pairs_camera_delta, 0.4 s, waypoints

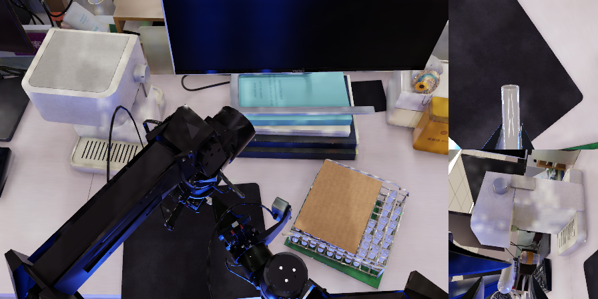R -10 101 767, -54 -72 44, 15 43 89, 32. L -50 75 772, -11 31 95, 53 -79 31, 10. Camera 866, -4 -54 -84

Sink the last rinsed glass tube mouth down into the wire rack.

R: position x=-4 y=-3 z=-1 rotation rx=+0.1 ry=-0.7 rz=+0.2 grip=+1 | L: position x=-1 y=+0 z=+0 rotation rx=-0.1 ry=-0.2 rz=+0.1 grip=-6
